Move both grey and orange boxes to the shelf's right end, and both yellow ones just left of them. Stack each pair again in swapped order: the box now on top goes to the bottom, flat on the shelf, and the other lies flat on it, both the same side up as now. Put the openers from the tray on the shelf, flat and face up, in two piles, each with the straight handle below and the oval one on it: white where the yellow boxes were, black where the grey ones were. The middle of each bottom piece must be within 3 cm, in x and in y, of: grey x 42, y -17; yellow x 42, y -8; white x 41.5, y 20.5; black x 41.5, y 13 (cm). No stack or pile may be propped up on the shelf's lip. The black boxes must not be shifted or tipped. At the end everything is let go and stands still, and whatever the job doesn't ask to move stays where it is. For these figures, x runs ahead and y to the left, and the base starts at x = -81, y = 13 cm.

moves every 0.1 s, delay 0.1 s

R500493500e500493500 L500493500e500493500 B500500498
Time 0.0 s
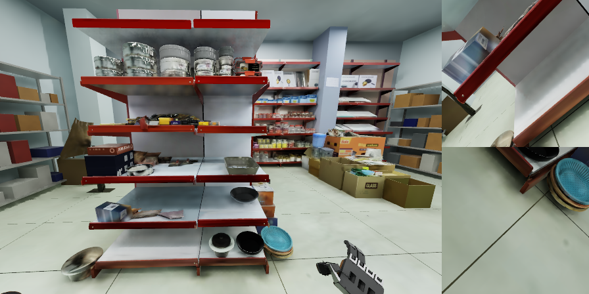C509 R628664399485567572401494485150e628639290 L370697378468538587595510531151e359643283 E500510

R500486500e500486500 L500486500e500486500
R500482500e500482500 L500482500e500482500
R500483500e500482500 L500482500e500482500
R500482500e500482500 L500482500e500482500
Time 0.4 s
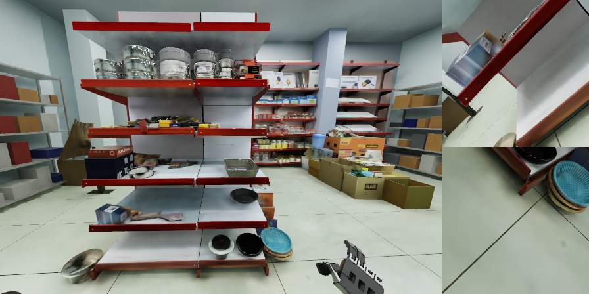C510 R628664401484567572402494484150e629638292 L370696378467538586594510532151e360642283 E500510

R500482500e500482500 L500482500e500482500
R500482500e500482500 L500482500e500482500
R500482500e500482500 L500482500e500482500
R500482500e500482500 L500482500e500482500
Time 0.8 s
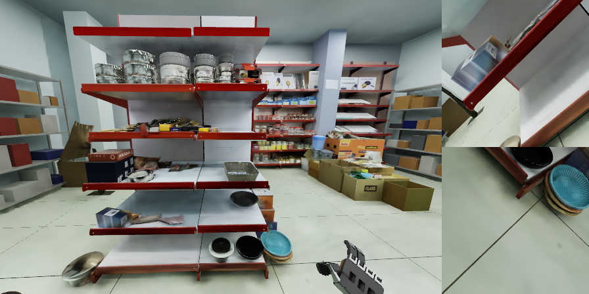C509 R628665399485567572401494485150e628639290 L370697378468538587595510531151e359643284 E500510

R500482500e500482500 L500482500e500482500
R500482500e500482500 L500482500e500482500
R500482500e500482500 L500482500e500482500
R500482500e500482500 L500482500e500482500
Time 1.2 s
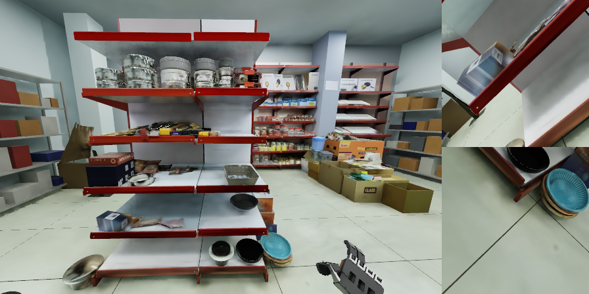C510 R629666395486567573401494487150e627640286 L370698379470538587595510529151e358644285 E500510

R500482500e500482500 L500482500e500482500
R500482500e500482500 L500482500e500482500
R500482500e500482500 L500482500e500482500
R500482500e500482500 L500482500e500482500
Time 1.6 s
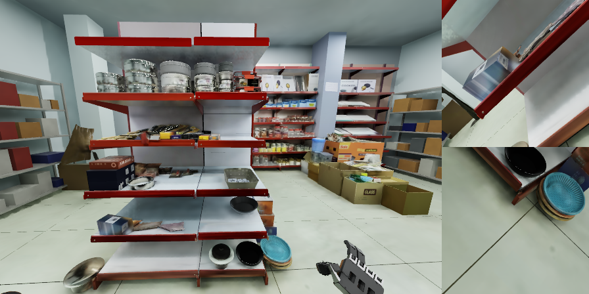C510 R628667399484567572401494484150e629641290 L370699377468538587595510531151e360645282 E500510

R500482500e500482500 L500482500e500482500
R500482500e500482500 L500482500e500482500
R500482500e500482500 L500482500e500482500
R500482500e500482500 L500482500e500482500
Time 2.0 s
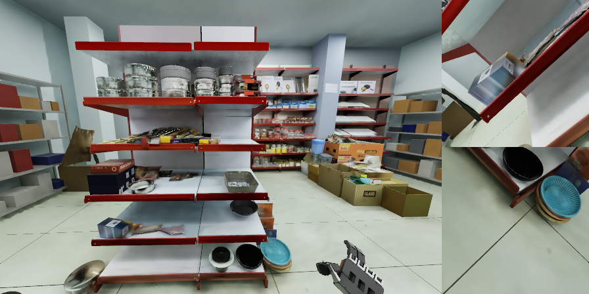C510 R624668398484567572402494484150e625642289 L366700374467538586594510532151e356646280 E500510

R500482500e500482500 L500482500e500482500
R500482500e500482500 L500482500e500482500
R500482500e500482500 L500482500e500482500
R500482500e500482500 L500482500e500482500
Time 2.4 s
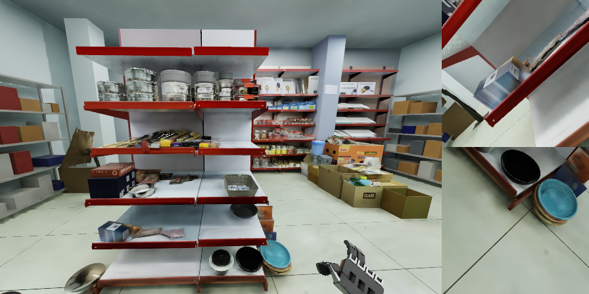C510 R628664397485567572401494486150e627638288 L370696378469538587595510530151e358642283 E500510

R500482500e500482500 L500482500e500482500
R500482500e500482500 L500482500e500482500
R500482500e500482500 L500482500e500482500
R500482500e500482500 L500482500e500482500
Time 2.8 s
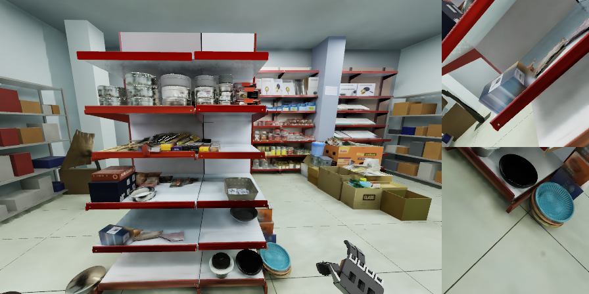C509 R627664400484567572401494484150e628638291 L369696377467538587594510531151e359642283 E500510

R500482500e500482500 L500482500e500482500
R500482500e500482500 L500482500e500482500
R500482500e500482500 L500482500e500482500
R500482500e500482500 L500482500e500482500
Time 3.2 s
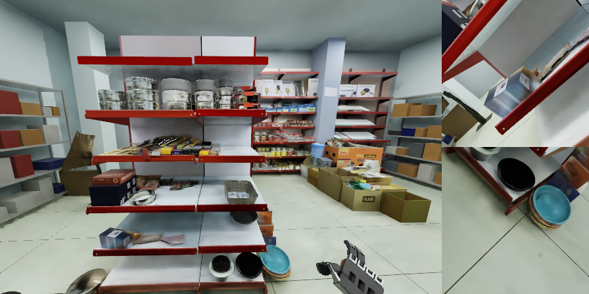C510 R628667397485567572401494485150e628641288 L370699377468538587595510530151e359645282 E500510

R500482500e500482500 L500482500e500482500
R500482500e500482500 L500482500e500482500
R500482500e500482500 L500482500e500482500
R500482500e500482500 L500482500e500482500
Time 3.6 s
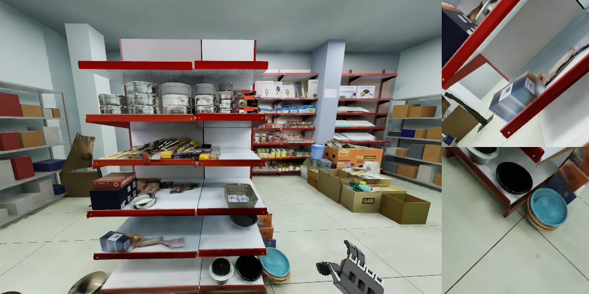C510 R628666398485567572401494485150e628640289 L370698377468538587595510531151e359644283 E500510

R500482500e500482500 L500482500e500482500
R500482500e500482500 L500482500e500482500
R500482500e500482500 L500482500e500482500
R500482500e500482500 L500482500e500482500
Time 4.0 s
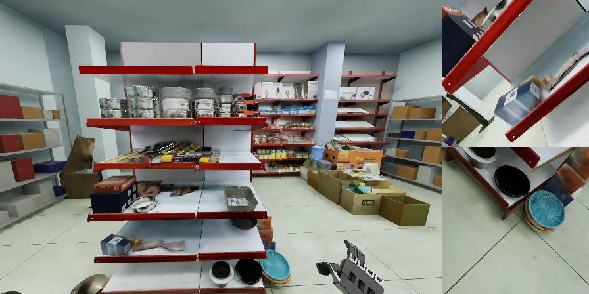C510 R633668400484567572401494484150e634642291 L375700377467538587594510531151e365646282 E500510

R500482500e500482500 L500482500e500482500
R500482500e500482500 L500482500e500482500
R500483500e500482500 L500482500e500482500
R500482500e500482500 L500482500e500482500
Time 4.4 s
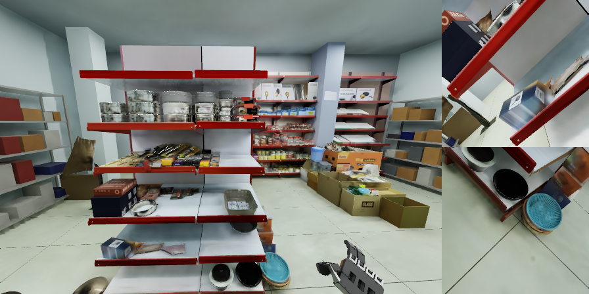C510 R629663399484567572401494484150e630637291 L371695377468538587595510531151e361641283 E500510

R500482500e500482499 L500482500e500482500
R500482500e500482499 L500482500e500482500
R500482499e500482500 L500482500e500482500
R500482500e501482500 L500482500e500482500
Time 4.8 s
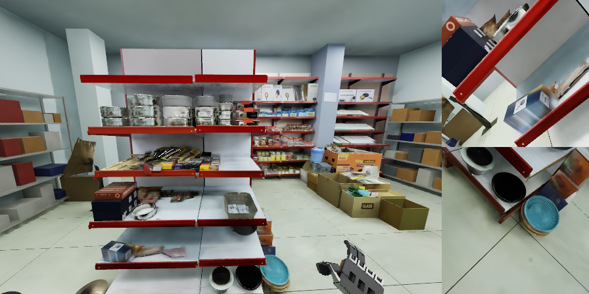C510 R629665398485567572401494485150e629639289 L371697377468538587595510531151e360643283 E500510

R500482500e500482500 L500482500e500482500
R500482500e500482500 L500482500e500482500
R500482500e500482500 L500482500e500482500
R500483500e500482500 L500482500e500482500
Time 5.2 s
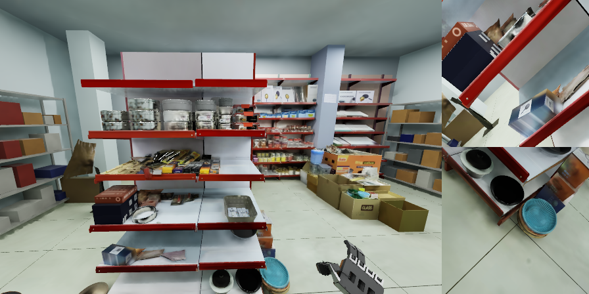C510 R628666400484567572402494484150e629640291 L370698376467538586594510532151e360644281 E500510

R500482500e500482500 L500482500e500482500
R500482500e500482500 L500482500e500482500
R500482500e500482500 L500482500e500482500
R500482500e500483500 L500482500e500482500
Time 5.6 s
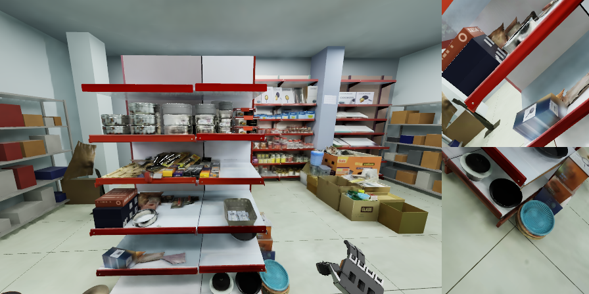C511 R626668400484567572402494484150e628642291 L368700376467538586594510532151e359646282 E500510

R500489500e500490500 L500489500e500489500
R500497500e500496500 L500496500e500496500
Re500499500 Le500499500
Re500500499 Le500499500
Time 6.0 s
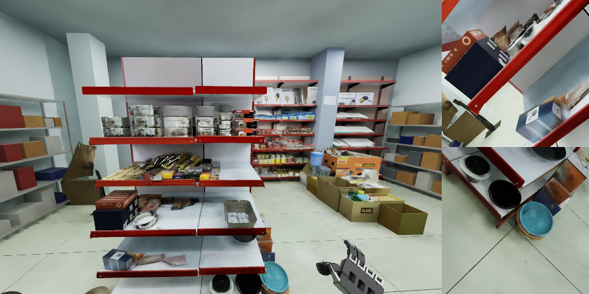C510 R629670395485567572401494486150e629644286 L371702376469538587595510530151e360648281 E500510

Re500500499 Le500499500
hold
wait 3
R500498501e501499500
R497496506500498501500e502499502
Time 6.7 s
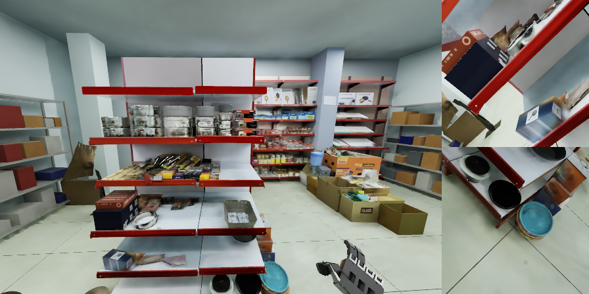C510 R629670395485567572401494486150e629644286 L371702376469538587595510530151e360648281 E500510

R493494514500496502500e504498505
R491490520500494502500e505497508
R487486525500492502500e507496510
R483482529500491502500e507495513
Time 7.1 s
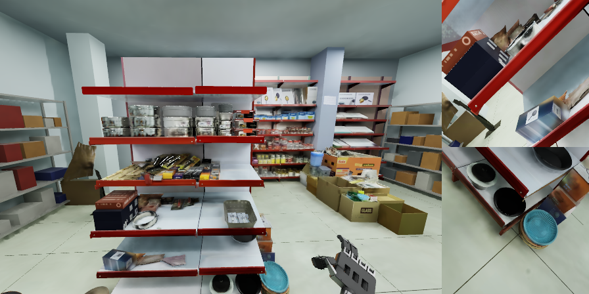C510 R626667401478567571403491478150e631643288 L371702376469538587595510530151e360648281 E500510

R478476533500489502500e508494515
R474470535501487502500e510493516
R471465535501485501500e512491518
R466460534501483500500e513490519
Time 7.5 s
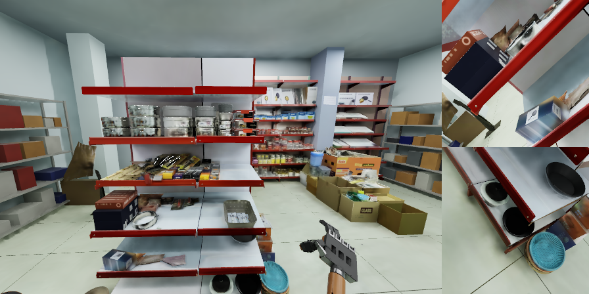C510 R615657416463567565409488461150e635641295 L371702376469538587595510530151e360648281 E500510

R462454531502482499500e513489519
R459449527503481497500e513487520
R457445521504480495500e515486520
R455442514505479494500e516484520
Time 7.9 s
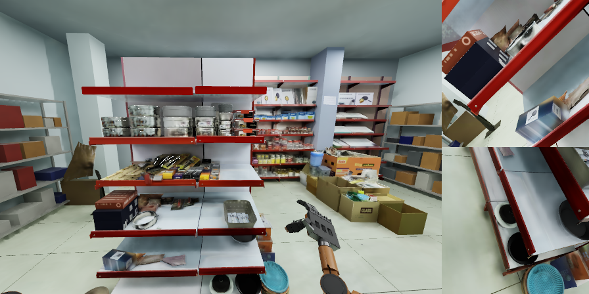C510 R598637429448567554423492436150e641636303 L371702376469538587595510530151e360648281 E500510

R453440506505479492500e516483520
R453440497506478489500e516482519
R454441488507478488500e518481517
R457445480508479486500e518479517
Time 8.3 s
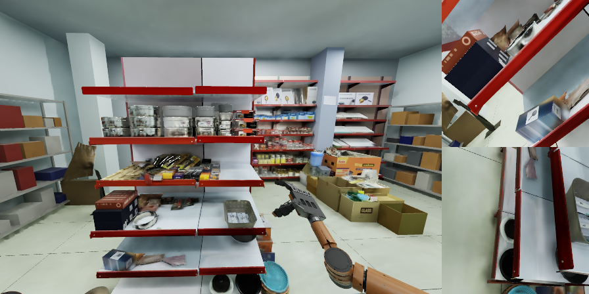C510 R576612430442571540449507414150e648629311 L371702376469538587595510530151e360648281 E500510

R458449472509479484500e518479515
R463455465509479483500e517479514
R468461459510480482500e518478512
R474468456511482481500e517478511
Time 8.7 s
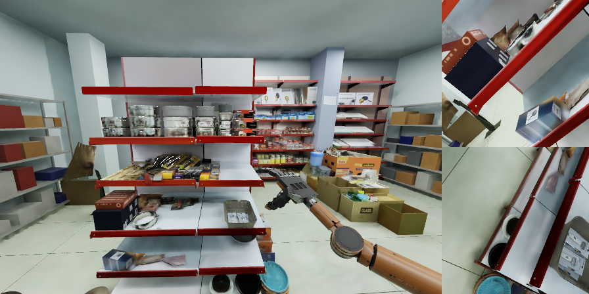C510 R558593416450581532483527405150e655620317 L371702376469538587595510530151e360648281 E500510

R478476454511483480500e516478509
R484484453511484479500e516478508
R490490454512486479500e516479506
R495495456512487480500e515480504
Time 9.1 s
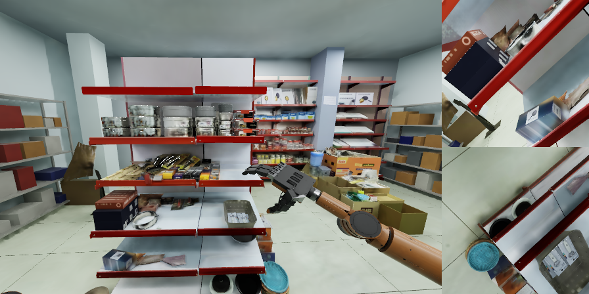C510 R549584396469588535519542411150e662611320 L371702376469538587595510530151e360648281 E500510

R499500458511488480500e514481503
R504505462510490481500e512483502
R508507468510491482500e512484500
R509509471510492483500e511486499
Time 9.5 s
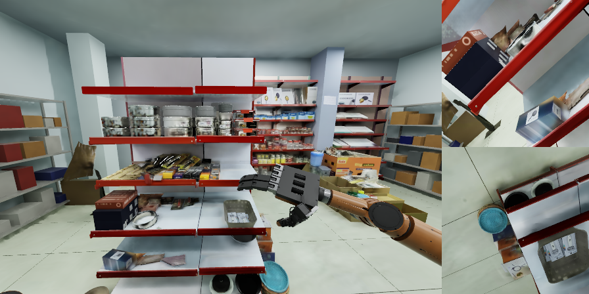C510 R549585380487589544544545422150e668603322 L371701376469538587595510530151e360648281 E500510

R510510475508493485500e509488498
R511509480507494487500e508489498
R511508483506495489500e507491498
R509507487505497491500e505493498
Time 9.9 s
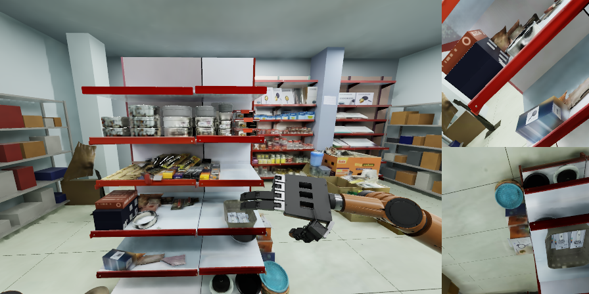C510 R553589369502584554562541433150e672598321 L371701376469538587595510530151e360648281 E500510

R507505492504498494500e503495499
R504503496503499496500e502498499
R501502498e500499499
hold
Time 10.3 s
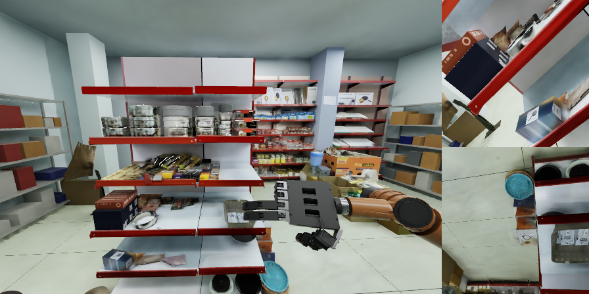C510 R555591365508581559569538438150e673595321 L371701376469538587595510530151e360648281 E500510

hold
hold
hold
E357624
E357624
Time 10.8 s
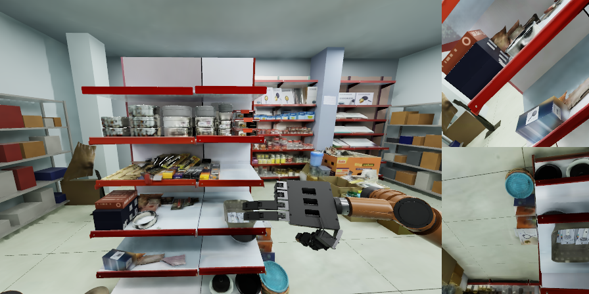C510 R555591365509580559569538438150e673595321 L371701376469538587595510530151e360648281 E496513

E399582
E469523
hold
hold
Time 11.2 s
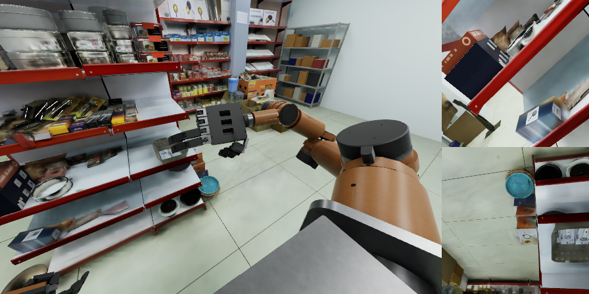C534 R485582372479580555590538480150e609586392 L319692292430538560568510573151e356639204 E472534

B505501502
B509502504
B514503505
B518504505
B521505506
B522506507
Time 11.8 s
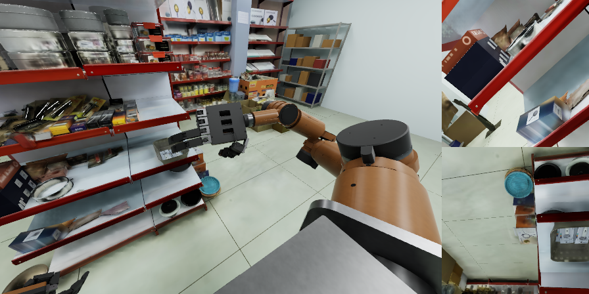C534 R488584374479580556590538479150e612588394 L322695294430538561568510572151e358641206 E472534

B522506507
B522506507
B522506507
B522506507
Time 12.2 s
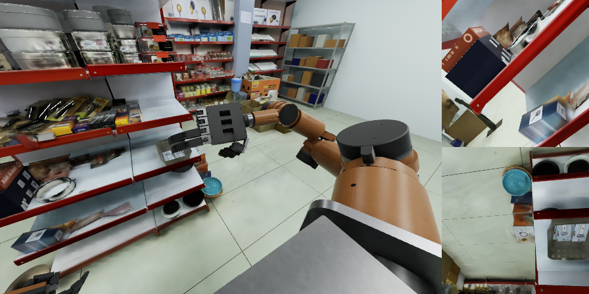C534 R489585373479580556590538479150e613589392 L322695293430538561569510572151e358642205 E472534

B522506507
B522507507
B522507507
B522507507
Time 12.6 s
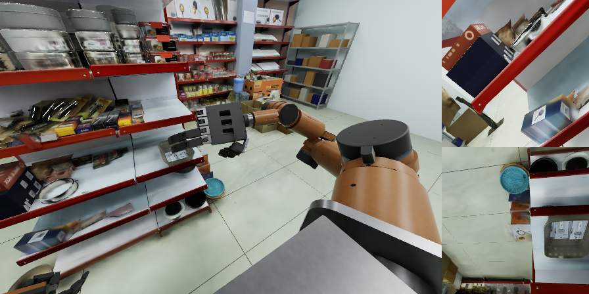C535 R489583371479580556590538479150e613587391 L322693292430538561569510572151e358639203 E472534

B522506507
B522506507
B522506507
B522506507
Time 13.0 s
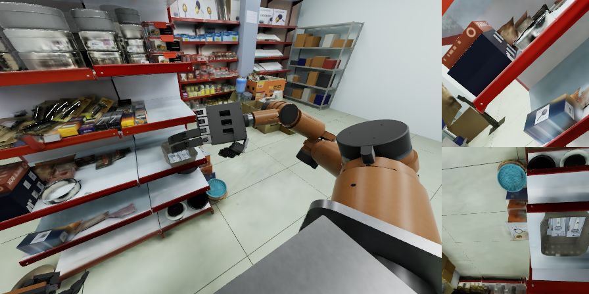C534 R487582374479580555590538480150e611586394 L321692293430538560568510573151e357639205 E472534

B522506507
B521506507
B521506507
B521506507
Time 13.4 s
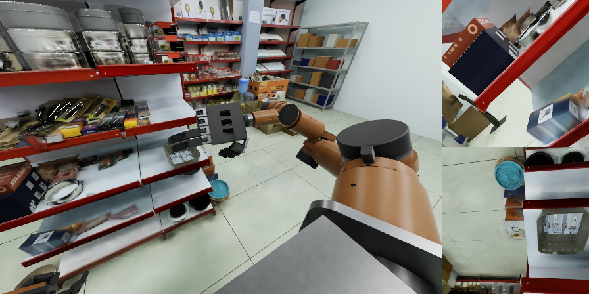C534 R488580373479580555590538480150e612584393 L322690292430538560568510573151e358637204 E472534

B522506508
B522506507
B522506507
B522506507
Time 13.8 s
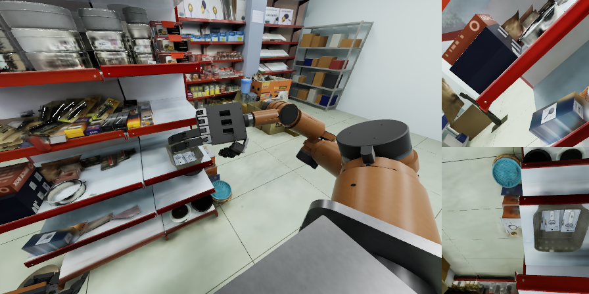C534 R488582374479580556590538478150e613586392 L321692295431538561569510572151e357639207 E472534

B522506507
B522506507
B522506507
B522506507
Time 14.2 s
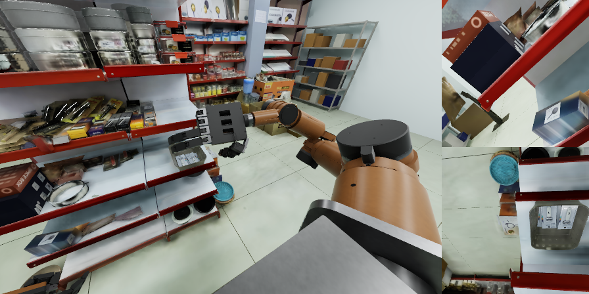C534 R488583374479580556590538479150e613587393 L322693293430538561568510572151e359640205 E472534

B522506507
B522506507
B522506507
B522506507
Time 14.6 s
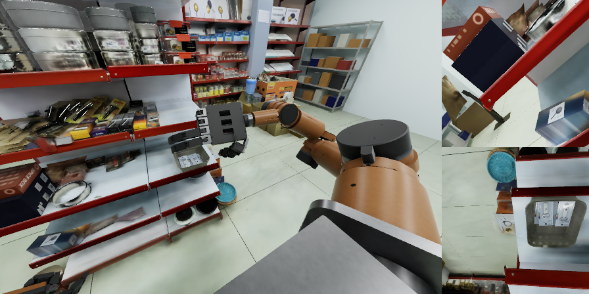C534 R488583375479580556590538479150e612587395 L322694295430538561568510572151e358640207 E472534

B522506507
B522506507
B522506508
B522506508
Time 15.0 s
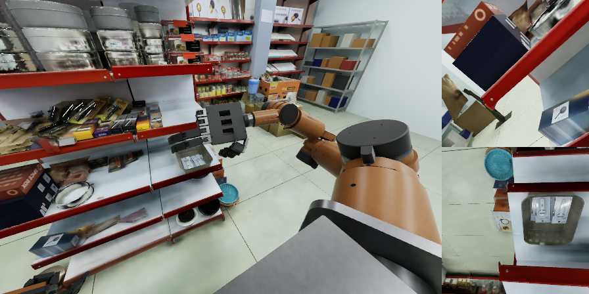C533 R487580375478580555590538480150e611584396 L321691293430538560568510573151e358637205 E472534

B522506507
B522506507
B522506507
B522506507
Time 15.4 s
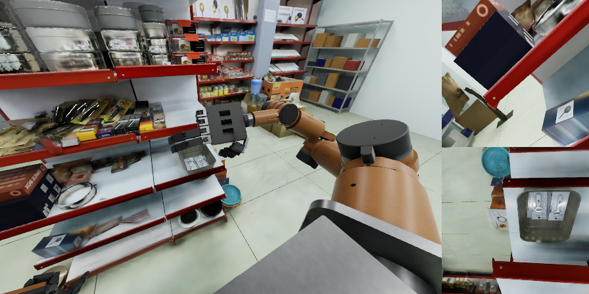C534 R489583374479580556590538479150e613587393 L322693294431538561569510572151e358640206 E472534

B522506507
B522506507
B522506507
B522506507
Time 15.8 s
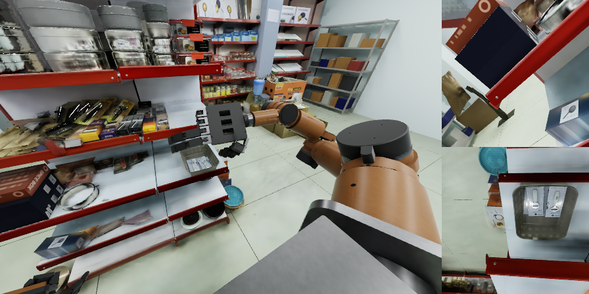C534 R490582371479580555590538480150e614586391 L324692290430538560568510573151e360639202 E472534

B522506507
B522506508
B522506507
B522506507
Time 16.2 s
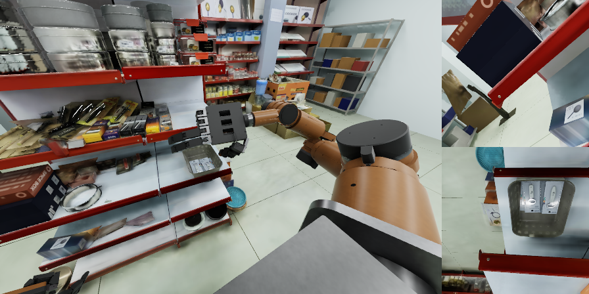C535 R485586374479580556590538479150e609590393 L318696294430538561569510572151e354643205 E472534

B522506508
B522506507
B522506507
B522506507
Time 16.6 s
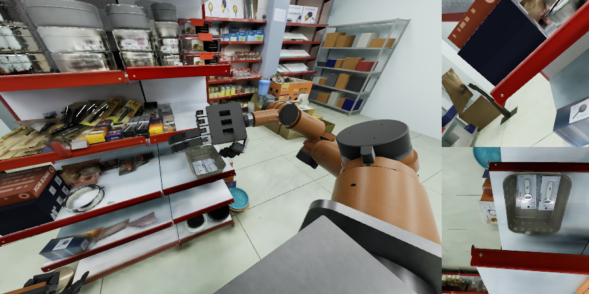C535 R486582378479580556590538479150e610586397 L319692299431538561569510572151e354639211 E472534

B522506507
B522506507
B522506507
B522506507
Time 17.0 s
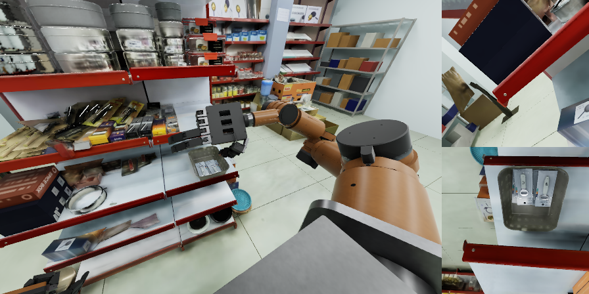C535 R487584373480580556590538478150e611588391 L319694295431538562569510571151e354641206 E472534

B522506507
B522506507
B522505507
B522505508
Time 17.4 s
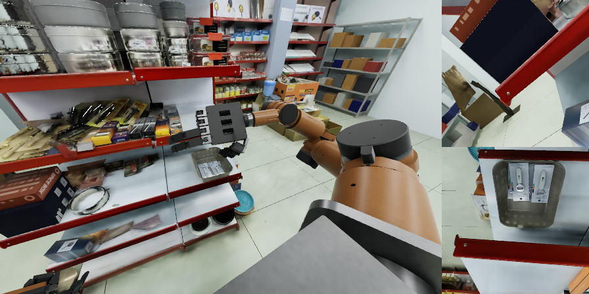C534 R483580377479580555590538480150e607584397 L318690295430538560568510573151e354637207 E472534

B522505507
B522506507
B522506507
B522506507
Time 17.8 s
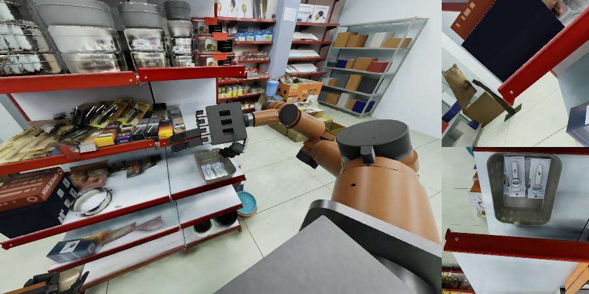C534 R485583374479580556590538479150e609587394 L319693294430538561568510572151e355640206 E472534

B522506507
B522506507
B522506508
B522506508
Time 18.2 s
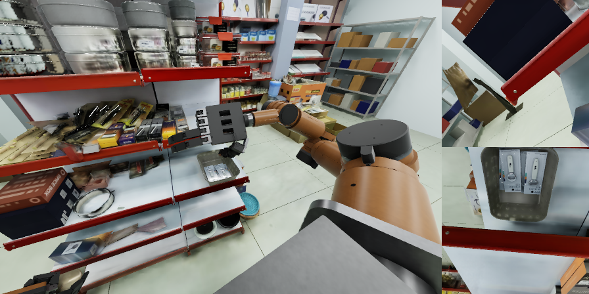C535 R485585373478580555590538480150e609589393 L319695291430538560568510573151e356642203 E472534

B522506507
B522506507
B522506507
B522505507
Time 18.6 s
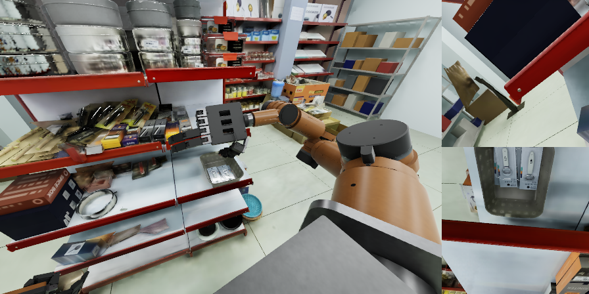C534 R487584377479580556590538479150e611588397 L321694297430538561568510572151e357641209 E472534

B522505507
B522505507
B522506507
B522506507
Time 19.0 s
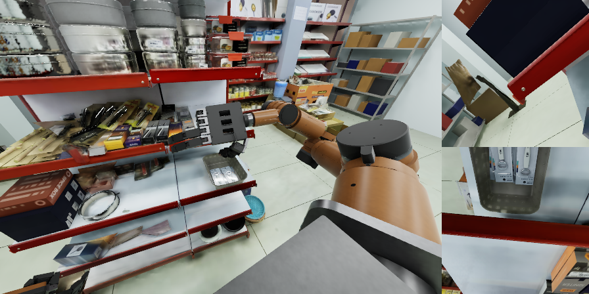C534 R489582374479580556590538479150e613586393 L323692293430538561568510572151e359639205 E472534

B522506507
B522506508
B522506507
B522505507
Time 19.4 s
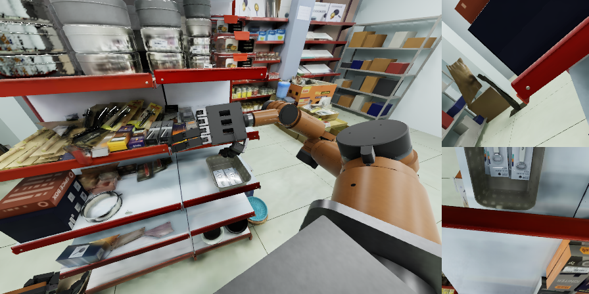C534 R486584376479580556590538479150e611588394 L319694297431538561569510572151e355641208 E472534

B522505507
B522505507
B522506507
B522506507
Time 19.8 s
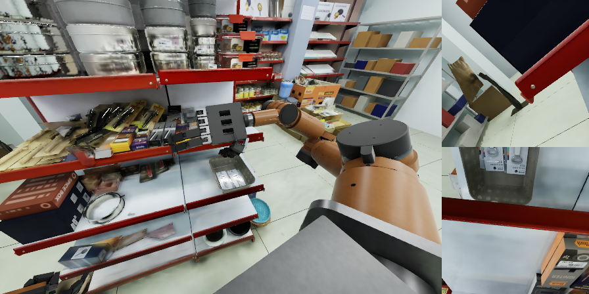C534 R487583376479580556590538479150e611587395 L321693296430538561568510572151e357640207 E472534

B522506507
B522506507
B522506508
B522505507
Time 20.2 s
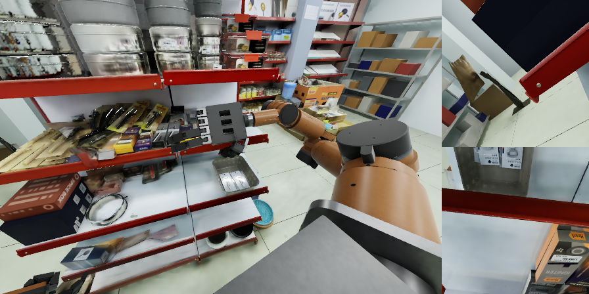C534 R486582375479580556590538479150e610586394 L319692296431538561569510572151e354639207 E472534

B522505507
B522505508
B522506507
B518505505
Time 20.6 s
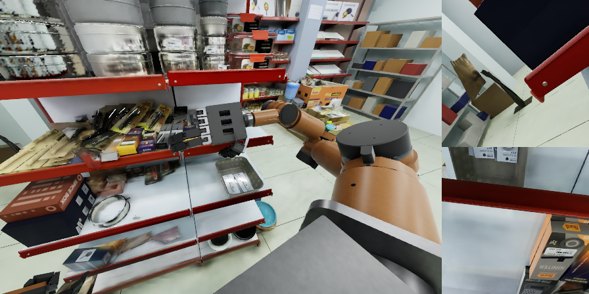C534 R488582376479580555590538480150e612586395 L322692295430538560568510573151e358639207 E472534

B513504504
B508502503
hold
hold
